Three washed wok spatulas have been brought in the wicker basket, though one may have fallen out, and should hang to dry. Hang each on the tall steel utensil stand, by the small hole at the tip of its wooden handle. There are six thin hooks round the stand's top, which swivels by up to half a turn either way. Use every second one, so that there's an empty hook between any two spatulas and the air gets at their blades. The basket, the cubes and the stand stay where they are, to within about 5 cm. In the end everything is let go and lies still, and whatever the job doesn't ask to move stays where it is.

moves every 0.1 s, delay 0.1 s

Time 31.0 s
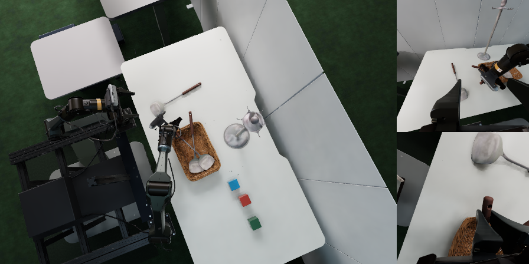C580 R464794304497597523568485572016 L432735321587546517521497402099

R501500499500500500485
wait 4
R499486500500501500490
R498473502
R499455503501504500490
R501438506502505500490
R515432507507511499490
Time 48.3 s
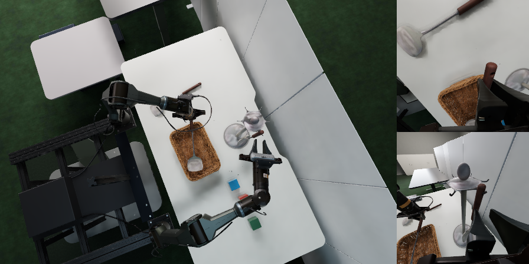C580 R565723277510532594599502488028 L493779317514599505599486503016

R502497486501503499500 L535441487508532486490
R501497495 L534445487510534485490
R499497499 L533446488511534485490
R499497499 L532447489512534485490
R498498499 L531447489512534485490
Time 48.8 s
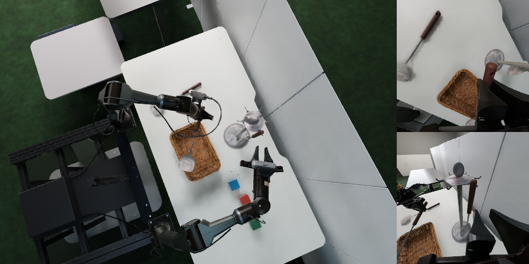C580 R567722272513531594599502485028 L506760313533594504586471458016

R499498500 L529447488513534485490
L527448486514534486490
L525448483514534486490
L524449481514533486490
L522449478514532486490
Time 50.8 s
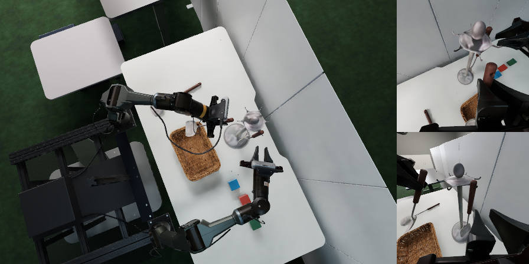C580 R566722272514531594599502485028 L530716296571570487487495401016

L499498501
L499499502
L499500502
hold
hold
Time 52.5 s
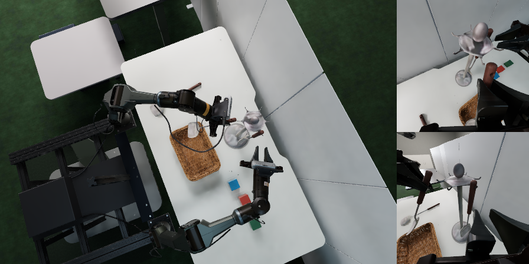C580 R566722272514531594599502485028 L533717296570569483485491402016

L508503500
L506502500
L505501500
L504501501
L504501501
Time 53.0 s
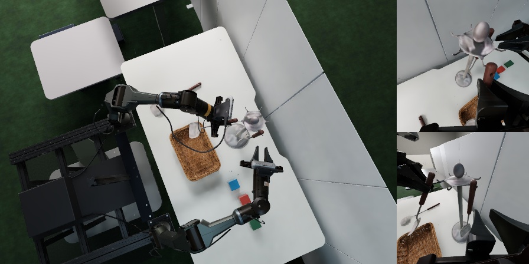C580 R566722272514531594599502485028 L534718296570569483485491402016

L504501500
L502500500
L501500500
hold
hold
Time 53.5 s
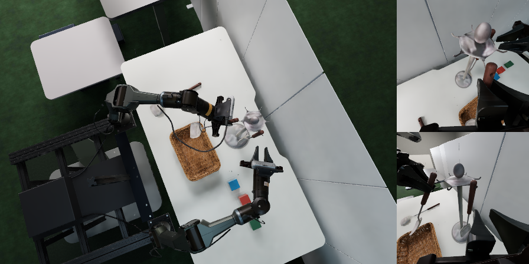C580 R566722272514531594599502485028 L535718297571568482484490402016

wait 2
L502501500
L504503499
L505504499
L505504500500501499490
L505503500
L505503499500500498490
L506505499
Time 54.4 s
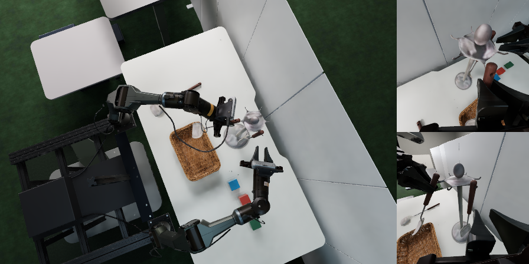C580 R566722272514531594599502485028 L537719296571567481483490402016

L507505500500500498490
L505504501
L503503501
L501502501
hold
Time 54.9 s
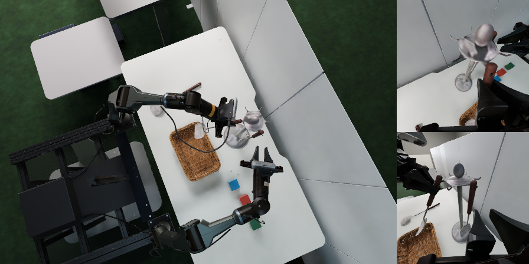C580 R566722272514531594599502485028 L539720296573566481483491402016

hold
L504503500500500492490
L507504501499500484490
L509503501499499479490
L510503501499499477490
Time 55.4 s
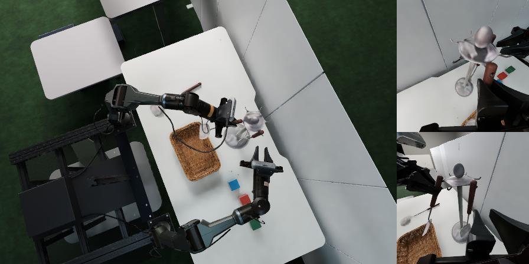C580 R566722272514531594599502485028 L541721296580557481482492402016

L509503501499499477490
L508501499500500480490
L505502501500500485490
L502502502500500492514
L500502502500500496511
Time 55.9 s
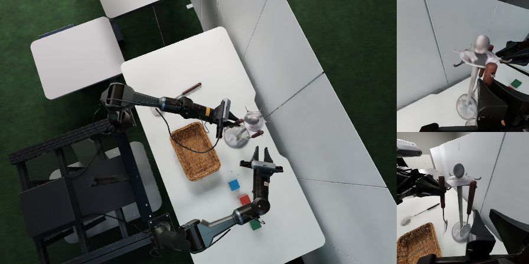C580 R566722272514531594599502485028 L545721296593532481481497402017

L499502500500500499508
L498503498
L498504497
L497504497
L492501498500502501516
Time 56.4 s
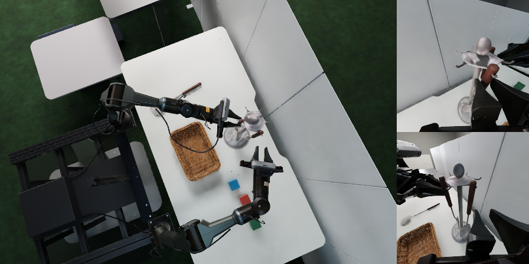C580 R566722272514531594599502485028 L545721297594529482482497402026

L487499500500502501516
L483507509499500504508
L481518517498498507500
L480527524497497509500
L486521516497498507500
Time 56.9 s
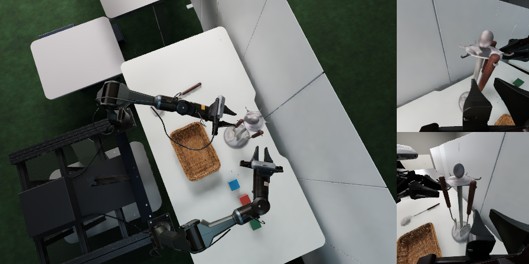C580 R566722272514531594599502485028 L539724301593534484484496401042

L488522516497499508500
L489525518496498509500
L487531521495497511500
L489525516497498509500
R493500498497504501500 L488525516496498510500
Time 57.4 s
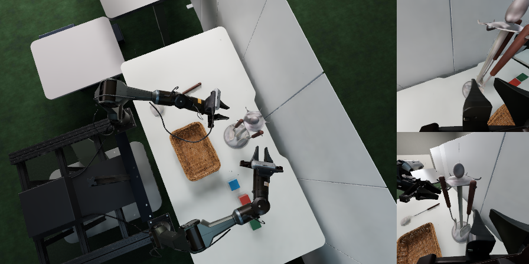C580 R566722272514531594599502485028 L534734311589544487491490401042

R486500496494508502500 L487527519496498511500
R481501496492511502500 L485531522495497513500
R484504498493508502500 L488525517496498510500
R484506499493509502505 L487526517496497512507
R481508499492511503505 L486529520496497514507
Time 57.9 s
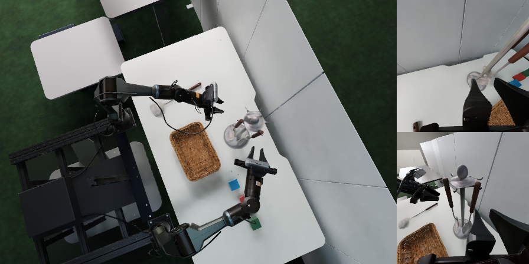C580 R561720270523537590597502474029 L529744321583555489498484401044

R478507500491513503500 L483534523495496516500
R476505502492515503500 L482537526495496518505
R475505504493516503500 L482536527495495518500
R478506504495515502500 L484532524496496517500
R481506505496514501500 L485529525497495517500
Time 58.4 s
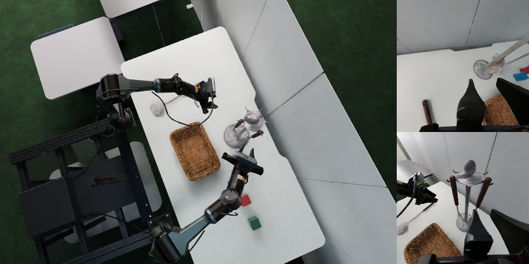C580 R551720272537546580590502457032 L522755331571570491508479403053

R483505506497514501500 L485529527497495518500
R486504506497512500500 L486526524497495516500
R488503506498511500505 L485527526498495517508
R489503507499511499505 L484529527498494518508
R491503507499509499500 L486526524498495516500
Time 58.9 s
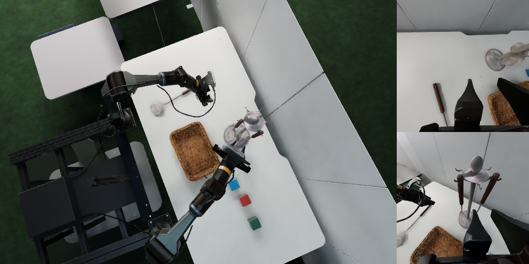C580 R543721275550550571581502442036 L516765342554584493520479404059

R491502509500509498500 L484528525498494517500
R491502511499510498500 L484530526498494518500
R492502511500509498500 L485528523498494517500
R493504514500511498500 L483529523498494517506
R494506519499513497500 L481531523498493517506
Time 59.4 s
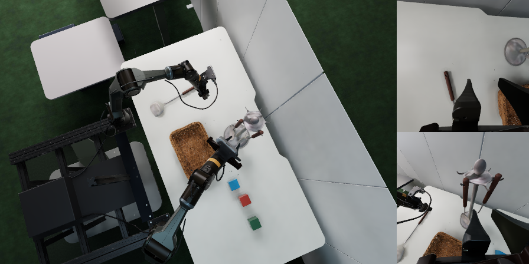C580 R538719278560548564572502431037 L510776352535593494532482407062

R494507520499513497500 L481529521498494516500
R497507521500515496506 L478530522498493517500
R499506521500515495506 L477528521498493516500
R501506521501515495500 L477526519498493515500
R502506514500510496500 L483518513499495511500
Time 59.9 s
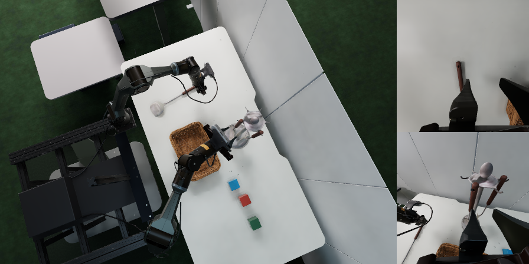C580 R535719287572544553558502419042 L502787361516599494544488411066

R503505511499508496500 L484513511499495509500
R504505509499508496500 L485510510500495509500
R504505510499508495500 L485510510500495508500
R503506509498506496500 L485510509500496508500
R503505507498505496500 L487508508500497507500
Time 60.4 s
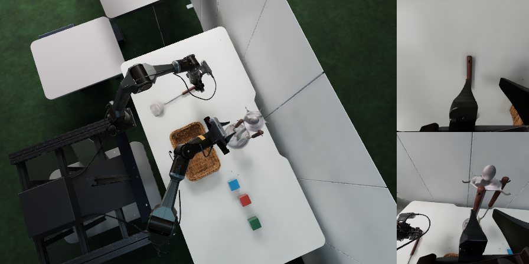C580 R536719292580540545549502413042 L497791366507600494551492414066

R502505506498504496500 L489507506500497506500
R502504506498504496500 L490506505500497506500
R502505506498504496500 L490507505500497506500
R502505506498504497500 L490507505500497506500
R502505504498503497500 L492506504500498505500
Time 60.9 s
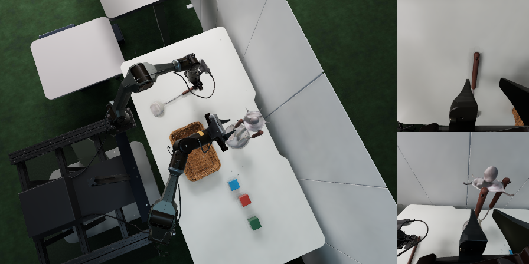C580 R536719294583537541544502410042 L494793368501600495554495416066

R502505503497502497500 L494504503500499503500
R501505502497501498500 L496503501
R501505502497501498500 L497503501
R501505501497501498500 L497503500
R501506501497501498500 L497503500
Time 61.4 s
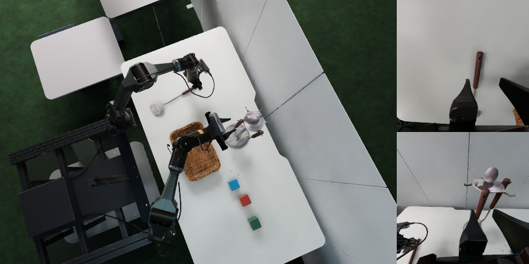C580 R537719295584537540543502410042 L493794369500600495555496417066

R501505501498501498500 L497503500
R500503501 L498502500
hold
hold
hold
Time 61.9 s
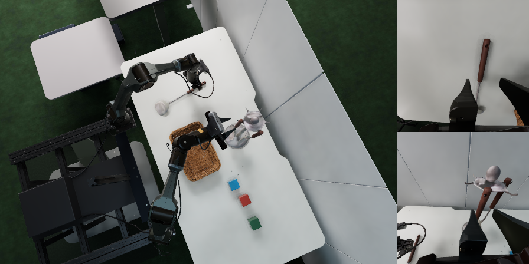C580 R537720296585536539542499409042 L492795369498600495555497417066

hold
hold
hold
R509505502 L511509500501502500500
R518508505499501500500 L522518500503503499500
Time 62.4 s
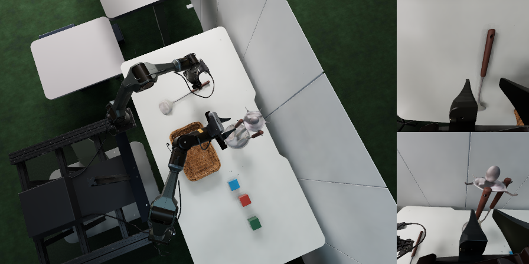C580 R537721296585536539542499409042 L493795369498600495555497417066

R523509508 L529526500504504499473
R526507507 L532529497504505498473
R521504503501496501481 L524529498503504498479
R516501498501492502481 L514528499502503498491
R510499494500486503490 L507521500
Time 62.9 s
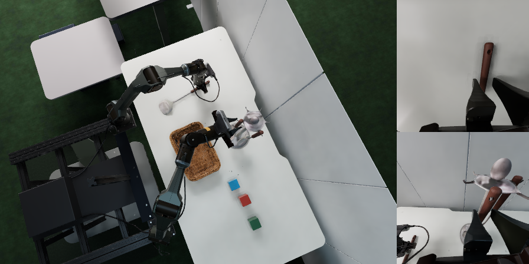C580 R545726297585536538542497409029 L500806369497600498552500414034

R505495491500481504500 L505514500
R503491489500477504500 L505508499
R503490487500476504500 L504506498
R505489486501478503500 L503504498500501499494
R507489485501481503500 L503503498500501499494
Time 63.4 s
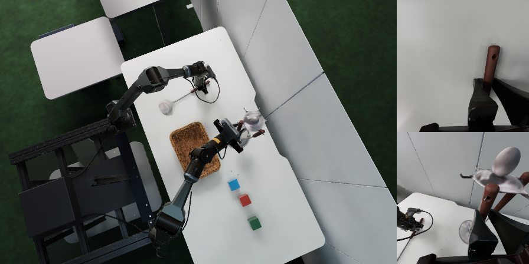C580 R547728294569544557565497424024 L501810370498600499551500414031

R511489484502484501500 L502503498501501499471
R515489482502487500500 L502503498500501499474
R518489484503489499500 L502504498500501499485
R519488486504490498500 L502503498500501499485
R515487490505493498500 L501503498500501499485
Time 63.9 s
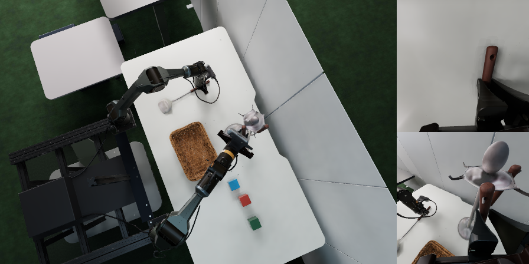C580 R551728288553548570580499440024 L502810370498600499551500414016

R514486494506492498500 L501503499
R514487496506492498500 L501503499
R515487497505491497500 L501503499
R513487497505495497500 L501503499
R513488498505494497500 L501503499
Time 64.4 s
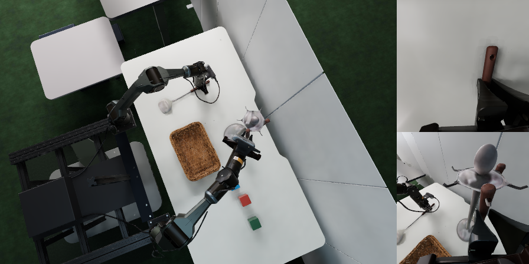C580 R555728286542546578588500452024 L502810370498600499551500414016

R513488498506492498500 L501503499
R514488498506489497500 L501503499
R513488498506491498500 L501503499
R510488498505495498500 L501503499
R507489498504499499500 L501503499
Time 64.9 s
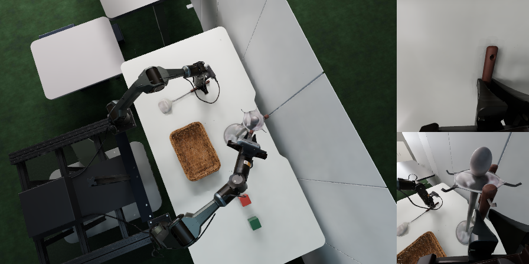C580 R558728286531542585594501465024 L502810370498600499551500414016

R506489498503501499500 L501503499
R506489498503502499500 L501503499
R506489498503502499500 L501503499
R505492498503502499500 L501503499
R504494498 L501503499
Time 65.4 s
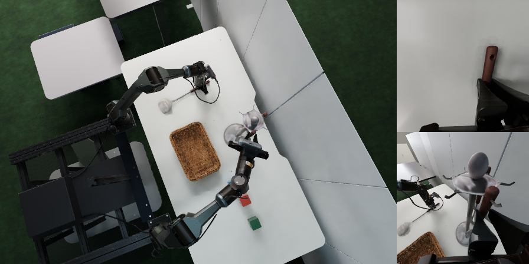C580 R558726286530541586594502466024 L502810370498600499551500414016

R503496499 L501503499
R502497499 L501503499
R501498499 L501503499
L501503499
L501503499
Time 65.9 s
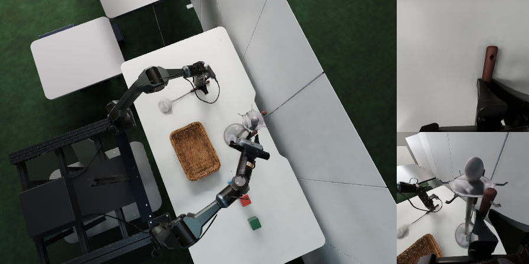C580 R559725286532539586594502465024 L502810370498600499551500414016

L501503499
L501503499
L501503499
R495495493 L503488497500502499490
R491491486 L505473494500503498490
R491492487 L505474494500503498490
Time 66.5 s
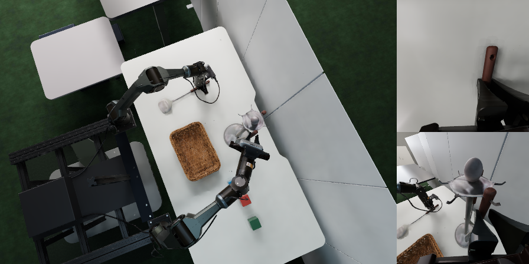C580 R559724285532539586593501464024 L502810370498600499551500414016

R492494485500499500506 L508464490499505496490
R492498482499499501506 L510457485498507494490
R492500479 L511453481497508493490
R501500479 L512451478497509492490
R510501481 L512452476497510492490
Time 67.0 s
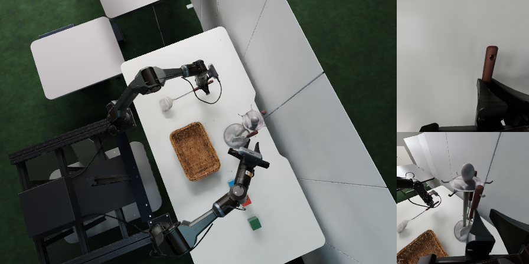C580 R558721277534539586593500463029 L507798366507600499543497410016

R517502482 L511453474497511492490
R513502489 L507463479497508494490
R506506496500497502500 L507463479497508493490
R500508502500497502500 L507461477497509492490
R497508504499497502500 L508455473497511490490
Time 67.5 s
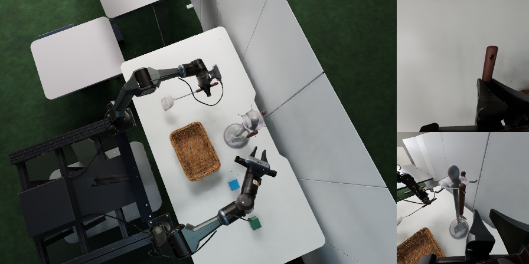C580 R564719270535538586593500463029 L512785359517599496531491405016

R496507505499498502500 L506463479498509492490
R496507504499498502500 L506463478498509491490
R497507504499498502500 L506461476498510490490
R498506503 L508456474498511489490
R498505502 L511452472498511486490
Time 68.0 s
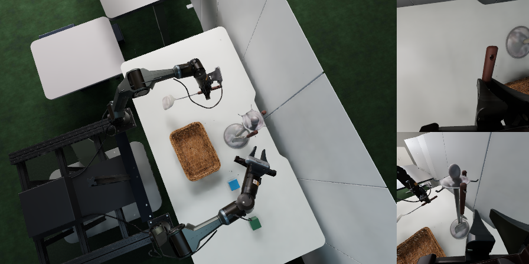C580 R564720270533538586593501464029 L515773351527596491517486402016

R499502501 L511451472498512485490
R499501501 L510454474498511485490
L510454473498511485490
L510454472498511484490
L509457474498510485490
